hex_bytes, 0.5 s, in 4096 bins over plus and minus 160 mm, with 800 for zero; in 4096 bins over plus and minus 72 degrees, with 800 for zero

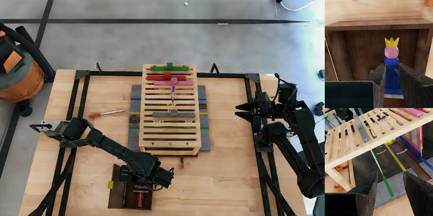R 310 833 363, -91 37 19, 32 31 90, 30. L -82 978 108, -11 99 -11, 99 10 -8, 14. Camera 1047, 0 91 41, 100 0 0

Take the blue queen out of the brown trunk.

8008008008008008009FB77FB4167D60783EA01E8F
